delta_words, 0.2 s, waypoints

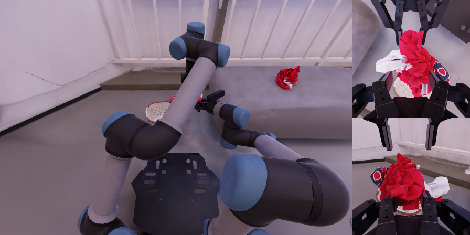R 116 575 665, -53 35 77, 82 1 57, 32. L 80 505 717, 0 100 0, -82 0 -57, 59. Camera 1002, -1 73 69, 100 1 0

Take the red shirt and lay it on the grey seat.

R tipaway 0 close 32 L left 35 up 26 near 5 tipaway 0 open 1
